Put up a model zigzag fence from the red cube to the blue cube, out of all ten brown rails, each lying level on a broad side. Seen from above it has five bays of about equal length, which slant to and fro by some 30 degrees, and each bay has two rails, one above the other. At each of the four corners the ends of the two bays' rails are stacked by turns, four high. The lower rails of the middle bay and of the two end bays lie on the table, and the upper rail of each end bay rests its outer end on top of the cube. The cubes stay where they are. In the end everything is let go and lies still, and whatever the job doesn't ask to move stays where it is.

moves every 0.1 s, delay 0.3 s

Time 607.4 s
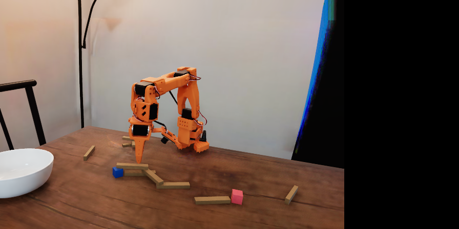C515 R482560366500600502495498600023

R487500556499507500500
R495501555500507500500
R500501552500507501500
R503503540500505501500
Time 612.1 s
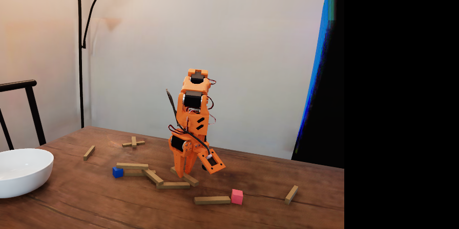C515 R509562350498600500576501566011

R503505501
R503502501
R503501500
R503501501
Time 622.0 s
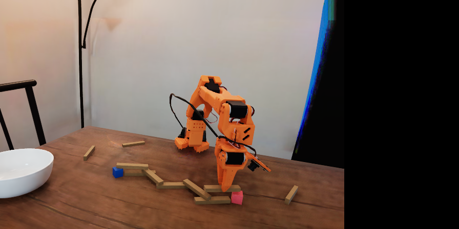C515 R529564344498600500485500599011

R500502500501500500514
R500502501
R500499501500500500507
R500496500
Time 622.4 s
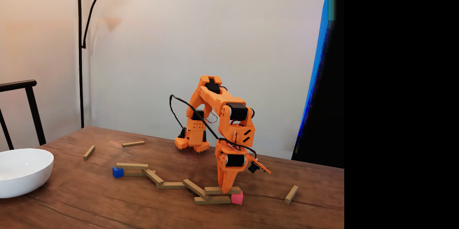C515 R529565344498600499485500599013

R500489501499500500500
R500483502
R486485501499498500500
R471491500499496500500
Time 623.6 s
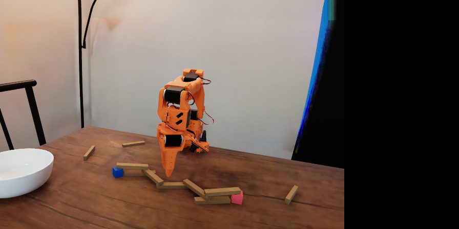C515 R497560353499600501470498595023

R467500552500494499500
R473500556500494499500
R481500558499494500500
R488500560499494500500
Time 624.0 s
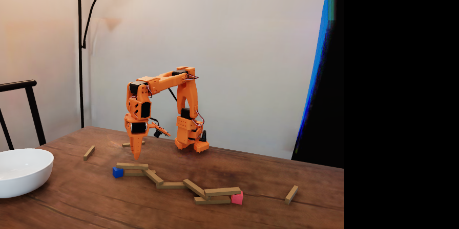C515 R479561372500600502459498591023

R497504556500494499500
R503507552500495499500
R505511536500497499500
R505515522500499500500
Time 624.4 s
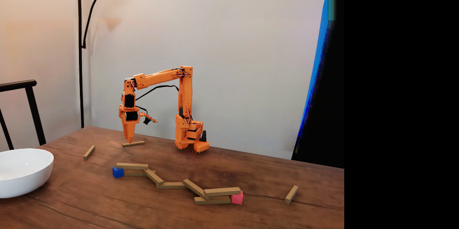C515 R471561396501600502449499586023

R504513510
R503510504
R502506502
R502503501
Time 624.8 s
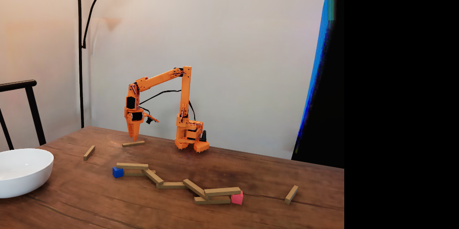C515 R472566409499600501444498583023

R501501502
R501501502
R501501502
R501501502
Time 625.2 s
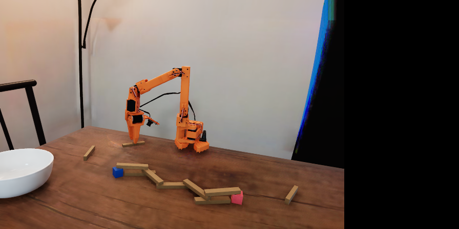C515 R472568410500600502444499583023

hold
hold
hold
R501503501
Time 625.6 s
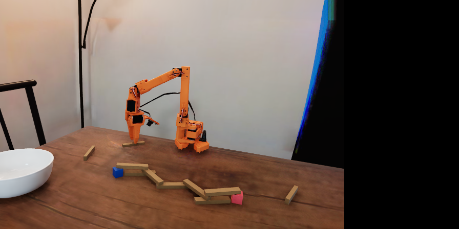C515 R472568410500600501445499583023

R501505501500501500500
R501506501
R501506501
R501504501
R501503500
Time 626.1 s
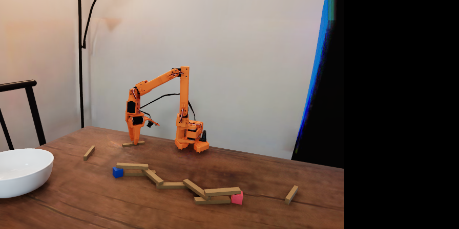C515 R473569411500600502445499583023

R500502500500501500483
R501501500500501500483
R501501500500500500491
hold
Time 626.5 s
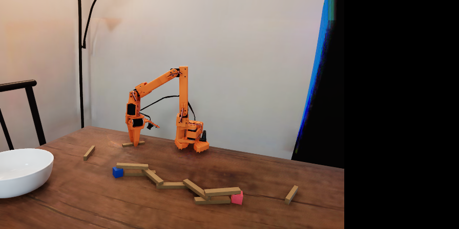C515 R473571411500600502445499584020

R500491499
R499481497500501500500
R494476480500504501490
R487474464501507503490
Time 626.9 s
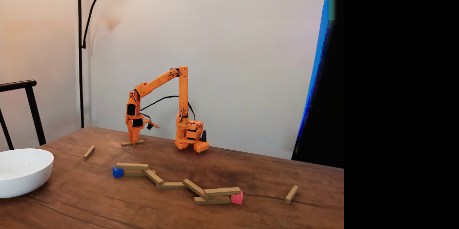C515 R473571411501600502445499584012

R491482452501506504490
R496492447500507503490
R505496446500506502490
R511498446500506501490
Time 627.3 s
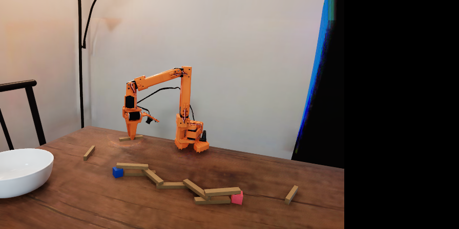C515 R472563401502600501453499588011

R520498449500507501490
R525498451500507502490
R532498456500506501490
R537498460500506501490
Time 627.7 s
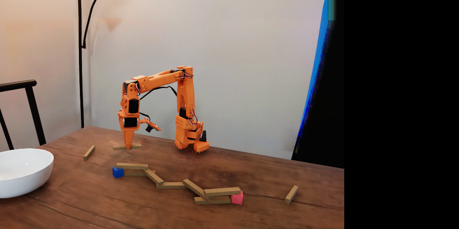C515 R475562378499600501466499594011

R542499468500506501490
R545499475499506501490
R536501483499504501490
R527503490499502501490
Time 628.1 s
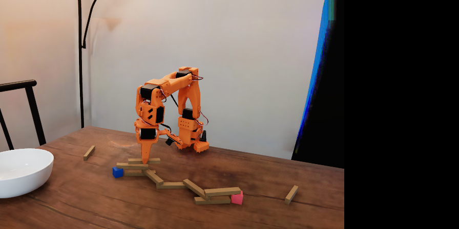C515 R489561361499600502478498597011

R516505495
R507506498
R503504500
R503501500
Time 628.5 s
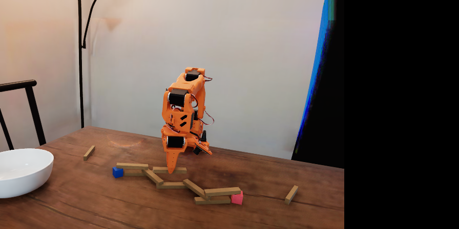C515 R503562355498600501485499599011

R503500499
R502500499
R502499499
R502499499
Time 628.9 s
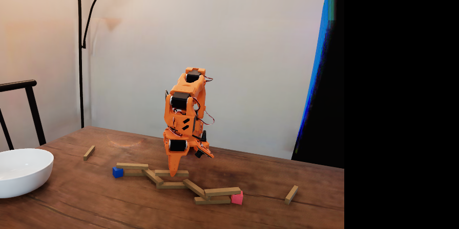C515 R503564355498600501485499599011

hold
hold
hold
R502503499
R503506499
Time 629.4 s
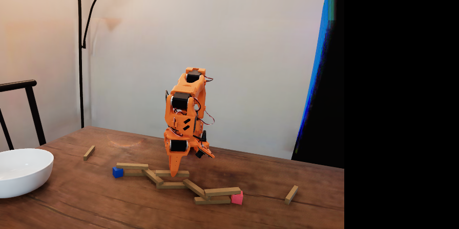C515 R504564355498600501484499599011

R502506500501500500505
R501506501
R500505501500501500507
R501504501
R501502501500500500514
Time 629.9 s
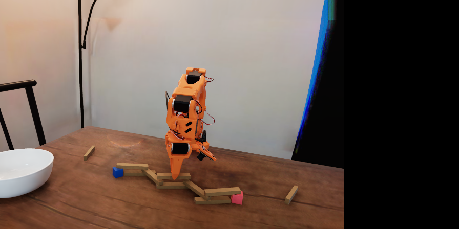C515 R504565354498600501484499599011

hold
R499498501500500500507
R498495500
R498489501499500500500
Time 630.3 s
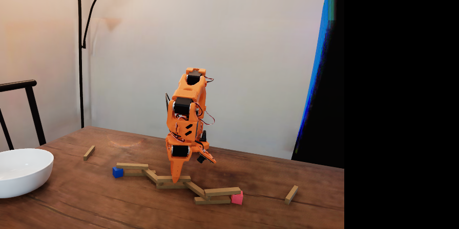C515 R505566354498600501485499599019

R497483500497500501500
R482485496496511501500
R467489492495521501500
R451494495494531502500
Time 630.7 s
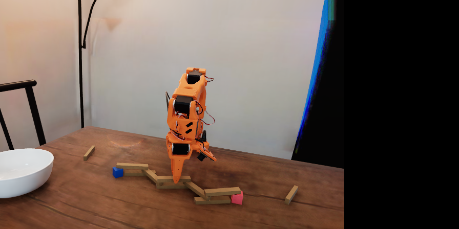C515 R505565355498600501485499599023

R441499499493537502500
R437500506493539503500
R438499511494538503500
R440500522495537502500
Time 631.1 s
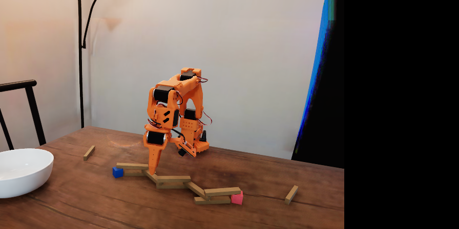C515 R489561353495600494519507598023

R442501529495537502500
R450501539496537502500
R456500546495536503500
R467501550497534500500
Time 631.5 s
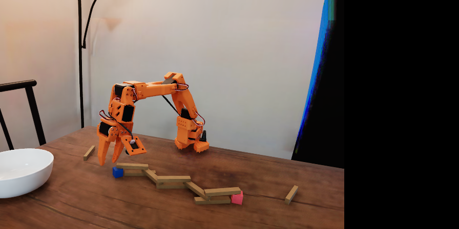C515 R464561359487599490568517571023

R476503551498532499500
R485506539499524499500
R492510528499517499500
R496511515500508500500
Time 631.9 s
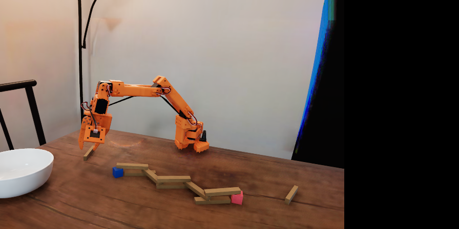C515 R447561378482598493594520527023

R499509508500503499500
R500504503
R500502503
R499501503
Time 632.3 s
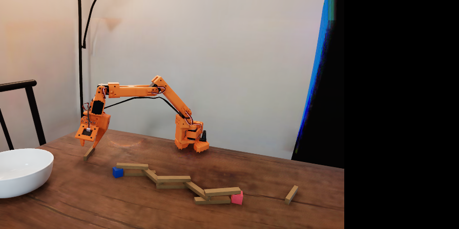C515 R444565387481598496598519507023

R499500503
R499500503
R499500503
R499500502
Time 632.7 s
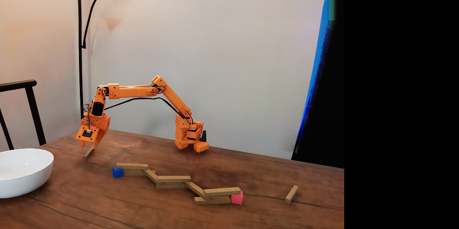C515 R444565387482598496598518507023

hold
hold
hold
hold
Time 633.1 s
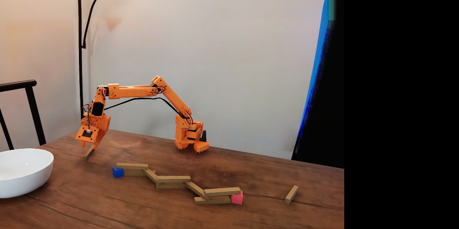C515 R444566387482598496598518507023

R500503501500501500500
R500506501
R500507501500502500500
R501508501
R502507501
R502505501
R501503501500500500476
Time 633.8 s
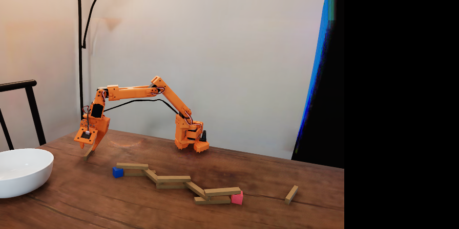C515 R443567388481598496598519505023

R501502501500500500476
R501501500500500500488
R501501500500500500493
R502497499500499501493
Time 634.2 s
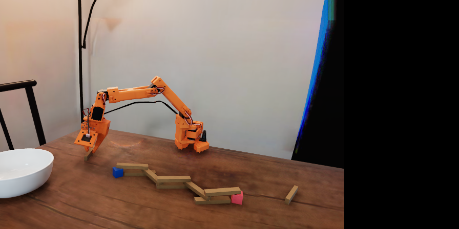C515 R443569388481598496598519505010

R502494498499498503493
R507491498498494513493
R511487496496490523493
R519489496496488528493
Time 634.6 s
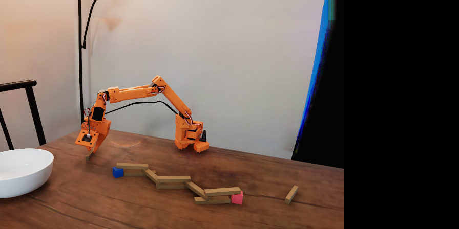C515 R444569388481598496598520505008

R523492495496487531493
R525496496497487531493
R525500497498488528493
R519504497499492518493
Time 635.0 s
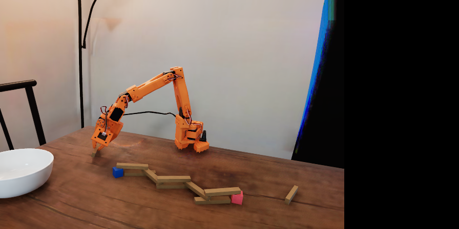C515 R448565388450586487585551513008

R512505498499495511493
R507506498500497506493
R506508498
R503504497
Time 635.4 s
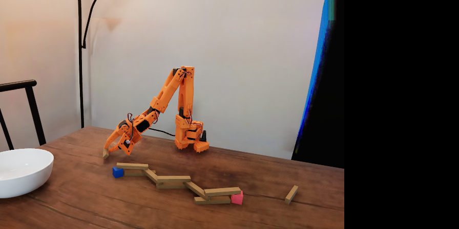C515 R455564387425561476558579519008

R502502497
R502501497
R502501497
R502501498
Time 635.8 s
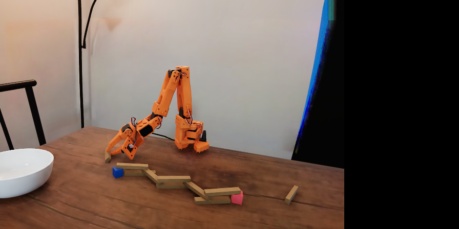C515 R456566388423559475556581520008

R502501497
hold
hold
hold
hold
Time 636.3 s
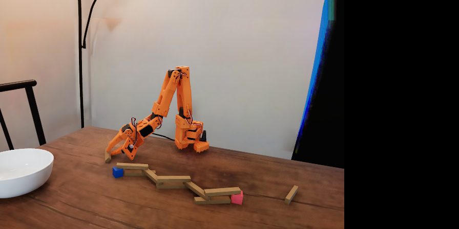C515 R457566387423559474555581521008

R501502499500500500505
R501504499
R503504500501500499506
R505503502
R507500503500500500515
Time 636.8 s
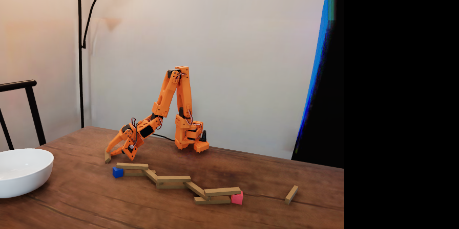C515 R457566387423558473554582521008

R508497503499500501515
R509496503499500501510
R511498504
R507492503
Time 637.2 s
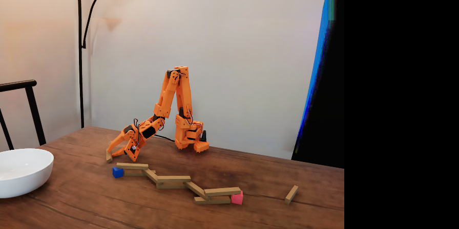C515 R459567387423558473554582521016

R502484501
R497479499500501499500
R496480499501500497500
R493483498503501491500
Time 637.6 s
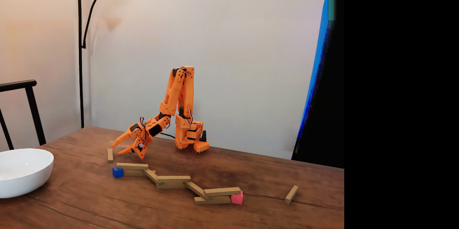C515 R462565389424559473555581521022

R490486497505501486500
R488490496506501482500
R490495496508500478500
R491498497508500476500
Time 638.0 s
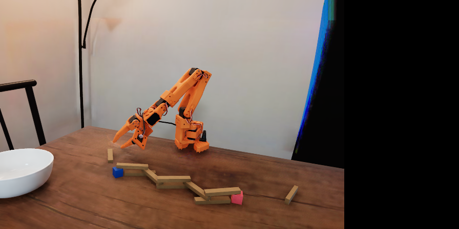C515 R463561389435573478568568526022

R490499497508501476500
R492500498508500478500
R492499498507500480500
R494500498506501482500
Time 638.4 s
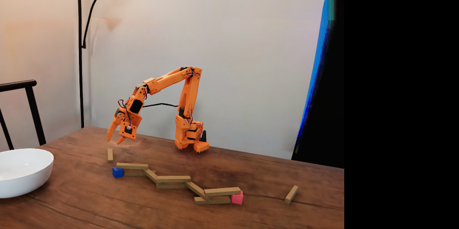C515 R460560388466593489587536532022

R495500499505501485500
R497510500503501493500
R498520500
R501517501
